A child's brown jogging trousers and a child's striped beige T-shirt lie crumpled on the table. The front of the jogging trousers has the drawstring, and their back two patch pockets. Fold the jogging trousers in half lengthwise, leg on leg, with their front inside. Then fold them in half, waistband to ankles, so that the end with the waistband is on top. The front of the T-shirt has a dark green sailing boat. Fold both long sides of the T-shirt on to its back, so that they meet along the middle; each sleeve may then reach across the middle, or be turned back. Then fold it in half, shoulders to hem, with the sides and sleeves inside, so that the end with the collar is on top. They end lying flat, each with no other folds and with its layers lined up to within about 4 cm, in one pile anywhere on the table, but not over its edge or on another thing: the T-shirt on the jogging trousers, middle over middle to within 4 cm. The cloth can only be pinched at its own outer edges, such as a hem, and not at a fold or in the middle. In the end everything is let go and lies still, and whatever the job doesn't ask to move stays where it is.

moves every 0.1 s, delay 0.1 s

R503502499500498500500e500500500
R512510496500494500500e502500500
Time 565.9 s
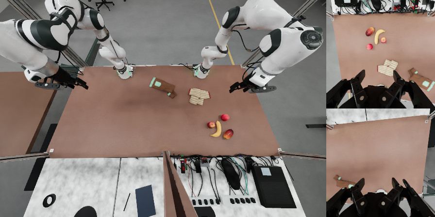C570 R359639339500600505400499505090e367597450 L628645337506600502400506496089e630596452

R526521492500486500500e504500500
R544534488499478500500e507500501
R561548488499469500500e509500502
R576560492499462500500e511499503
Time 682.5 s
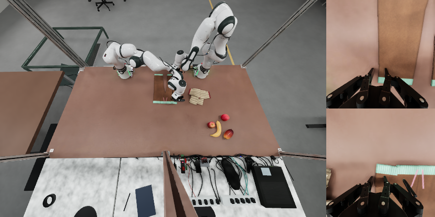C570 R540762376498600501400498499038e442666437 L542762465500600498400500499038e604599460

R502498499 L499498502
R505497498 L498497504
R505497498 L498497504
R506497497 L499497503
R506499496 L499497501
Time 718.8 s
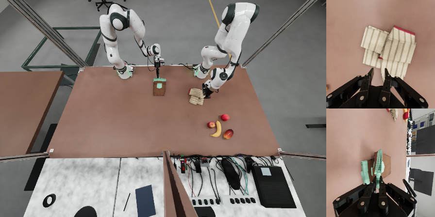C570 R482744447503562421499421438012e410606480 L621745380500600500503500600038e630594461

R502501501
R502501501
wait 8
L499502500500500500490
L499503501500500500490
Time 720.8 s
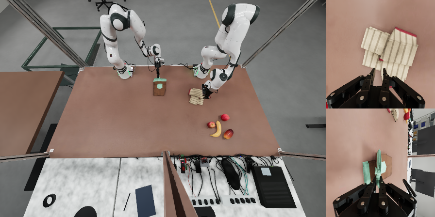C570 R483745447504563422499422437012e411607480 L620748380497600500500500600028e630595459

R498496499 L499515505500499502500
R498496500 L499515505499499502500
R499496500 L499515505499499502500
R499497501 L500514505
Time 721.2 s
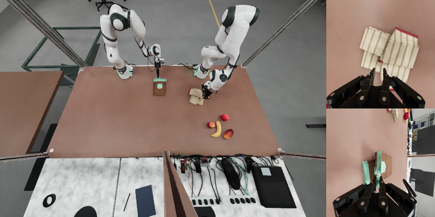C570 R483745447504562422499422437012e411607480 L619751380495600501499499600028e630595456

R499497501 L500514506500499502500
R499497501 L500514506
R499497501 L500514505499499501500
R499498501 L500514505
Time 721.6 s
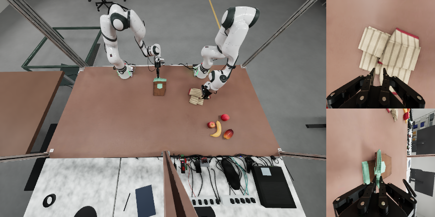C570 R483745447504562422499422438012e411607480 L619753381492600501498499600028e629596453

R499498501 L500515505499499501500
R498499501 L501515505
R498500500 L502515505
R497500500 L502514504
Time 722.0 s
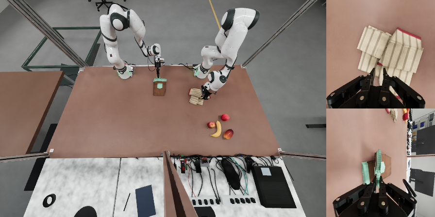C570 R483744447504562422498422438012e411607480 L618756381491600500497499600028e629597450

R497500500 L501514504
R497500500 L500513503
R497500500 L500513503
R498500500 L500511503
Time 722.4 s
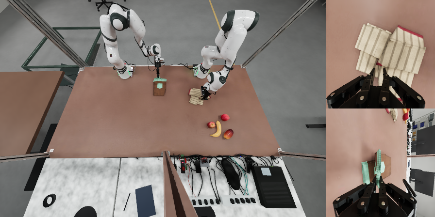C570 R483744447504562422498422438012e410607480 L619758381491600500496499600028e628597448

L499510502
L499508502
L498506501
L498506501
